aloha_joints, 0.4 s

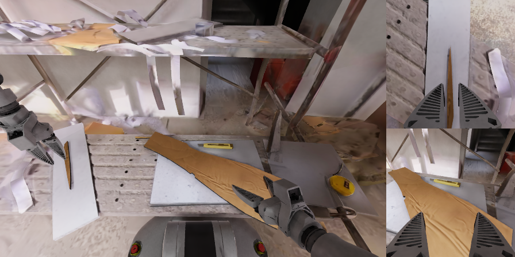R joints -119 -8 7 -155 2 -30 12, 313 -192 79, 79 21 -58, 26 -97 0, 119. L joints -61 58 155 -45 29 -71 -16, 417 570 93, -5 -3 -100, -55 83 0, 34. Base. Camera 50 23 630, 71 -1 -71, -1 -100 0
[-1.065, 1.007, 2.699, -0.781, 0.503, -1.245, -0.286, 0.28, -2.074, -0.139, 0.124, -2.698, 0.042, -0.528, 0.218, 0.99, 0.000, 0.000, 0.000]

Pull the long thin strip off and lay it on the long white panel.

[-1.065, 1.007, 2.699, -0.781, 0.503, -1.245, -0.287, 0.30, -2.074, -0.139, 0.124, -2.698, 0.042, -0.528, 0.218, 0.99, -0.012, 0.012, 0.000]
